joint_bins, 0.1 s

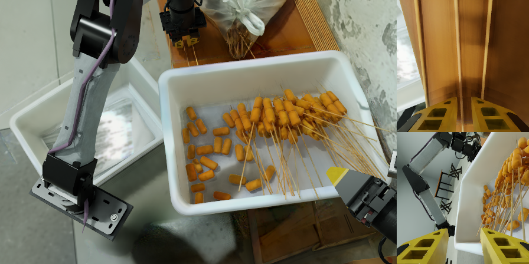R joints 14 52 17 18 -56 52, 212 -117 194, 32 93 -17, 31 -28 -91, 33. L joints 1 138 113 -64 1 -40, 463 312 15, 0 -2 -100, 66 -75 2, 14. Camera -78 -16 802, 38 21 -90, 47 -88 0

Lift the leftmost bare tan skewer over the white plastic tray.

128 128 128 128 128 128 87 128 128 128 128 128 128 38
